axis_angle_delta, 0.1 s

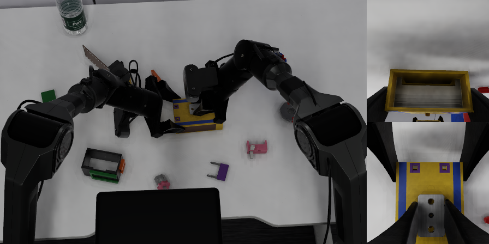R 386 -45 57, -2 48 -88, 100 6 1, 25. L 383 5 29, 5 -71 -71, 100 7 0, 72. Camera -193 17 1144, 45 -2 -89, -5 -100 0

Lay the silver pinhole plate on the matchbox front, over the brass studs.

right position: -0.1 0.0 -0.5; rotation: -0.11 0.99 -0.02 0.5; gripper: 1.4
left position: 0.0 0.0 0.0; rotation: 0.05 -0.51 -0.86 0.1; gripper: 6.0
